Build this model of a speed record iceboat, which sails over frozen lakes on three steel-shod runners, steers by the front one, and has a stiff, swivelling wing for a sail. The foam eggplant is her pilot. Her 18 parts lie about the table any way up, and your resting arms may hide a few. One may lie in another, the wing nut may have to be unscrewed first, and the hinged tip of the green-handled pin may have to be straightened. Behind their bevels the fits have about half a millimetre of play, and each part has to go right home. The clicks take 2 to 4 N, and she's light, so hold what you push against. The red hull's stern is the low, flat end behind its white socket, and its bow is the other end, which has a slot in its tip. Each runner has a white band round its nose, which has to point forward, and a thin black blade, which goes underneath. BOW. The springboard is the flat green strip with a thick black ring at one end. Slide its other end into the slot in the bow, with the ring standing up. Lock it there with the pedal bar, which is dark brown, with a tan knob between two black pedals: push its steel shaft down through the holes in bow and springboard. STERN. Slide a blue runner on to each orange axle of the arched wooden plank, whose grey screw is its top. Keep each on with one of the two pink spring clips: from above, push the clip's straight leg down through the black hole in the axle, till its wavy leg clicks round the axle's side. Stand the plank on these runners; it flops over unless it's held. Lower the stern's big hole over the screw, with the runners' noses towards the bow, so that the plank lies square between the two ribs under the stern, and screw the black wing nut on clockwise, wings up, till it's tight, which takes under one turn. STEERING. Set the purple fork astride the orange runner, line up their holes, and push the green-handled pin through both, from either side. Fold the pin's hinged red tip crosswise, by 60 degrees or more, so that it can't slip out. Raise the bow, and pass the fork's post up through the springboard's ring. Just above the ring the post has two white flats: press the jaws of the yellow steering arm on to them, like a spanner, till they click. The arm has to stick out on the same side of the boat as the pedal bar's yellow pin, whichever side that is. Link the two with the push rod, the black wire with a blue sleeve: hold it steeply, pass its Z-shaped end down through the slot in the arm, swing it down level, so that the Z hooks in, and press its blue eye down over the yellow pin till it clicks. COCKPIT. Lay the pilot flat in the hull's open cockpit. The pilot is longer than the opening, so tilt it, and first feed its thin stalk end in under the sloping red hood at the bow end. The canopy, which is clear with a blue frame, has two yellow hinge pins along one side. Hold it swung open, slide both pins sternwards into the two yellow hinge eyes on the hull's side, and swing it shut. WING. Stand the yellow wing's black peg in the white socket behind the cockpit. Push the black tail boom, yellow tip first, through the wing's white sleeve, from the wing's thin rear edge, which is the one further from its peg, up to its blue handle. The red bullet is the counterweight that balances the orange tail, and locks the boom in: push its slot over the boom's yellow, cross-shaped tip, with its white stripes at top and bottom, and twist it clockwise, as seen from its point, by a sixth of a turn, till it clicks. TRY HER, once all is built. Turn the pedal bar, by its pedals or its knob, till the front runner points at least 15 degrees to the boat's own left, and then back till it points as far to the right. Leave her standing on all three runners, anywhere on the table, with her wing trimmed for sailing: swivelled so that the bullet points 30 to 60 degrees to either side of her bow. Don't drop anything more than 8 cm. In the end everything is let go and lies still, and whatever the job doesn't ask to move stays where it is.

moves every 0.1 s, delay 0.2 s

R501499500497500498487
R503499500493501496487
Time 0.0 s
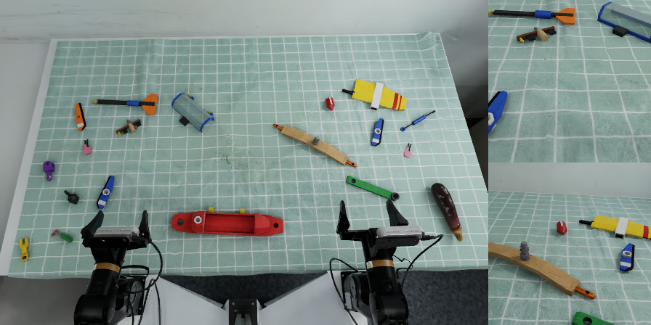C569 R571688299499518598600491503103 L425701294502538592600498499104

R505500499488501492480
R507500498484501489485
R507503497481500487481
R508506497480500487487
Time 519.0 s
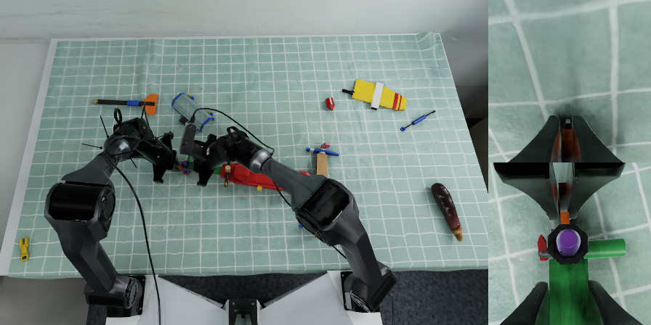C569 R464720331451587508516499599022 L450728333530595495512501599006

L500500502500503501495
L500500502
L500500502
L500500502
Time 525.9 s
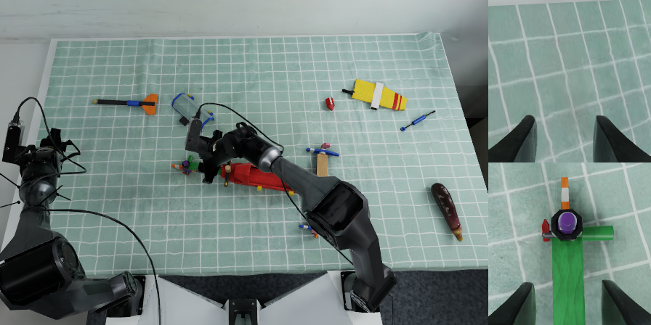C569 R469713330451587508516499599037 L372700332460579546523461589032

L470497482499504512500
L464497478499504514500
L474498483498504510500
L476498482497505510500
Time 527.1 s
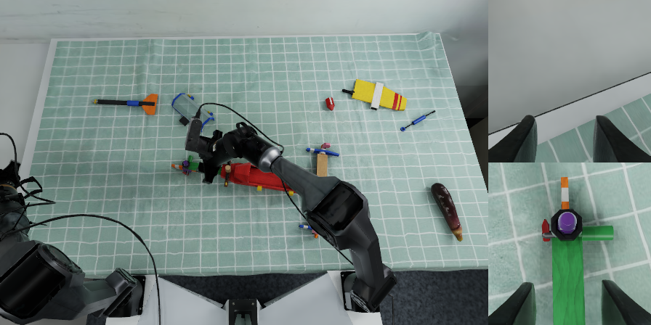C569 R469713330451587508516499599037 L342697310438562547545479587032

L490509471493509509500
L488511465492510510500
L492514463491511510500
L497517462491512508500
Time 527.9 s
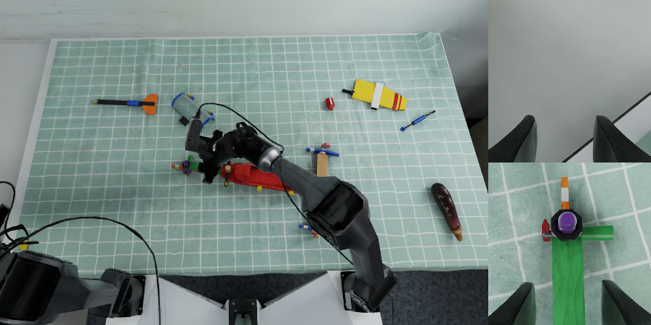C569 R469713330451587508516499599037 L335702287435557550563503578032

L514522479495511501500
L519522482498512500500
L524524480499513500500
L529528476500515500500
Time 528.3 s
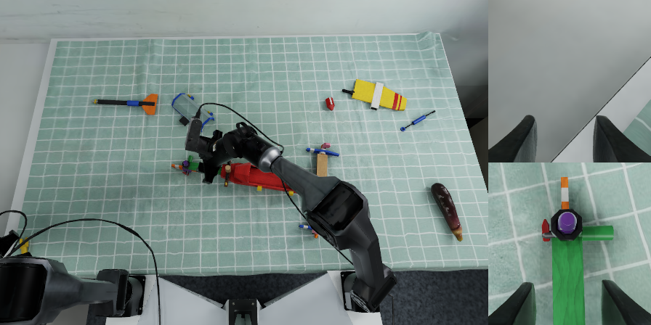C569 R469713330451587508516499599037 L338708277440558555572510568032

L523521485500512500500
L523520489502512501500
L523520490504511502500
L523520490505511502500
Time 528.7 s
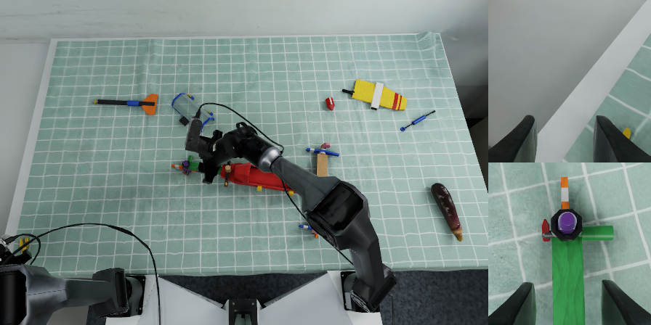C569 R469713330451587508516499599037 L344713270446557561580512559032

L521517493504510502500
L518513496504508501500
L514512498504506500500
L511512499504505500500
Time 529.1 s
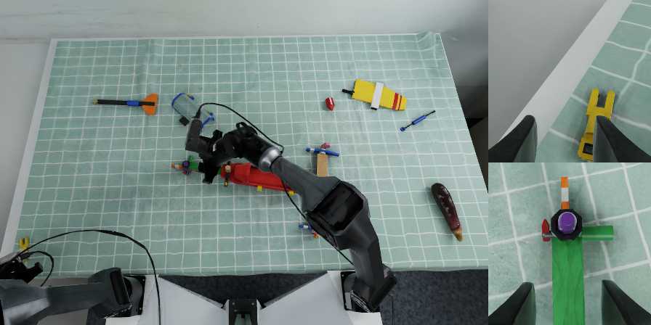C569 R469713330451587508516499599037 L350719266451553569586514550032

L508512500503504500500
L506511500503504501500
L505509500503503501500
L504509499503503502500
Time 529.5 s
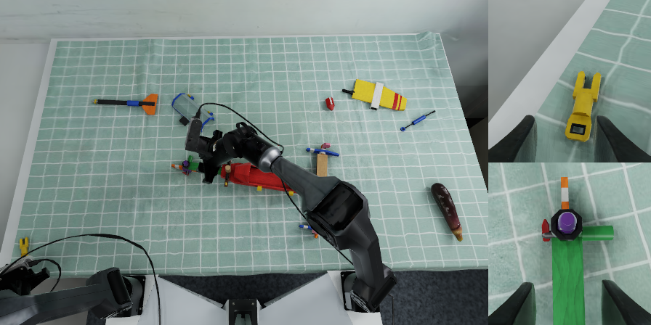C569 R469713330451587508516499599037 L352722265454551573588513546032

L504508499502503502500
L503505500
L502502501
L502501502
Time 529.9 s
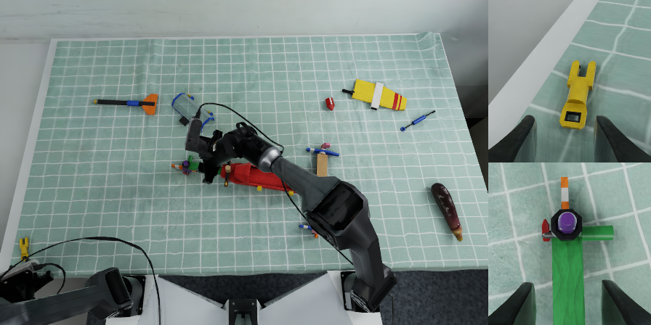C569 R469713330451587508516499599037 L353725264455550574589514544032

L502501502
L502501502
L501501501
hold
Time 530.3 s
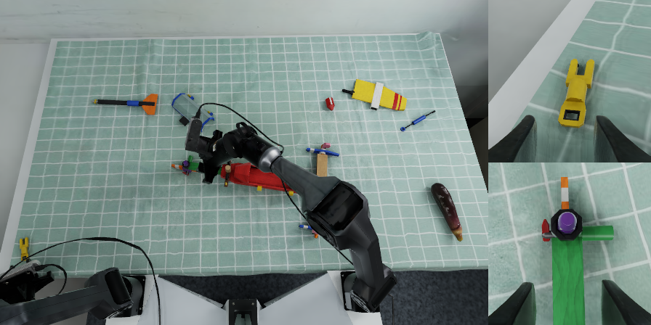C569 R469713330451587508516499599037 L353725264455549575589515543032

hold
hold
hold
L499502505500498500500
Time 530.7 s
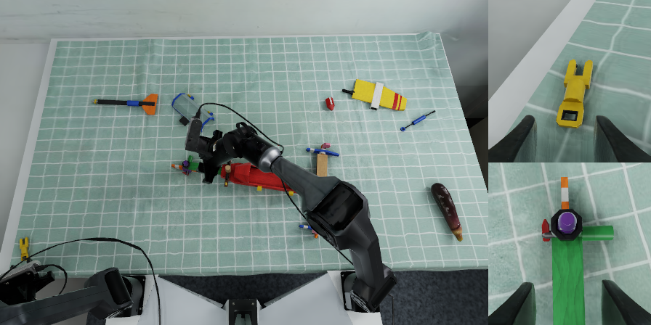C569 R469713330451587508516499599037 L353725264456549575589514543032

L498505508500496500500
L498505507500496500500
L499506508500496499500
L499507508500497498500
L499508509500497498500
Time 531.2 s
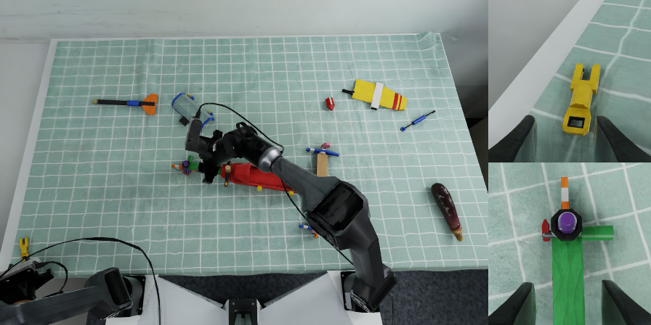C569 R469713330451587508516499599037 L351726266452548574587516546032

L499508508499497498500
L500507506
L500507505
L500507506
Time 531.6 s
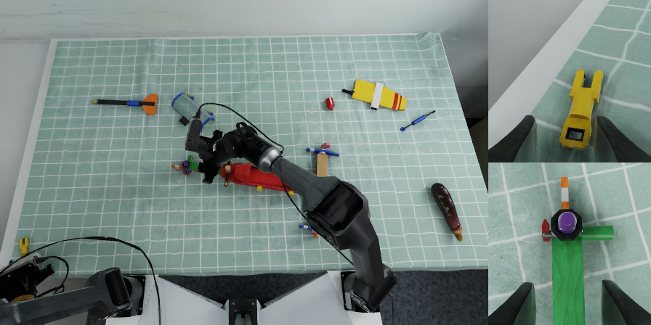C569 R469713330451587508516499599037 L350727268451548573586516548032

L501506505
L501505503
L502505501
L503504501
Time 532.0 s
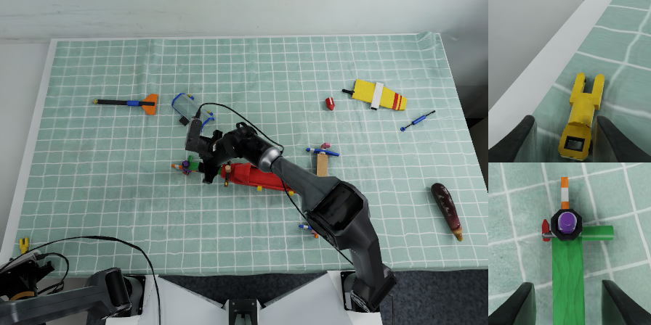C569 R469713330451587508516499599037 L349728269450548573586516548032

L503504501
L503504501
L502503501
L502502500
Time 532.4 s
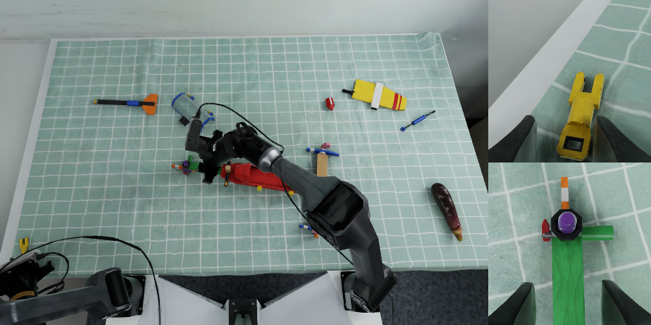C569 R469713330451587508516499599037 L349728269450548572586516549032

hold
hold
L500500500500500500476
L500500500500500500476
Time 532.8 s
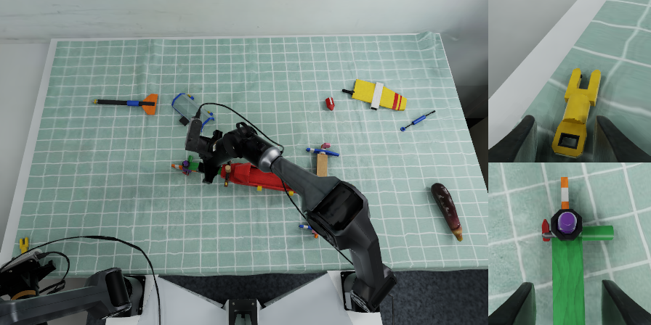C569 R469713330451587508516499599037 L350729270451549572586515549032

L500500500500500500489
L500500500500500500490
L500500500500500500490
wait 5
L500496500
L500492500
L500489500
L500487500
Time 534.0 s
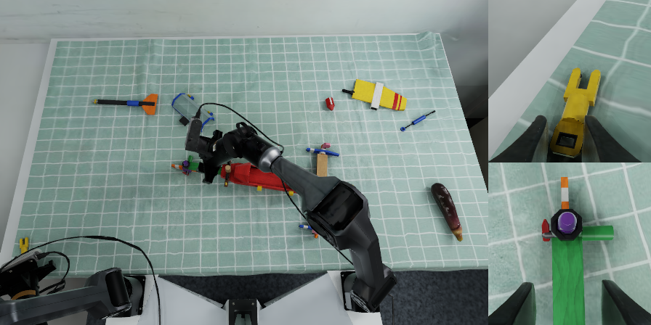C569 R469713330451587508516499599037 L350729270451549572586515549019

L501490501
L501494501
L501496500
L500497500
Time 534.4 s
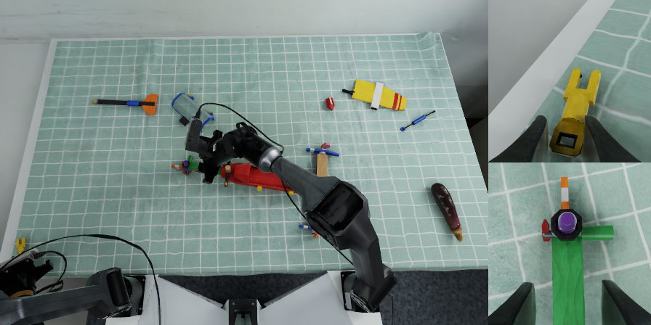C569 R469713330451587508516499599037 L350726270451549572586514549019

L500497500
L500497500
L500498500
hold
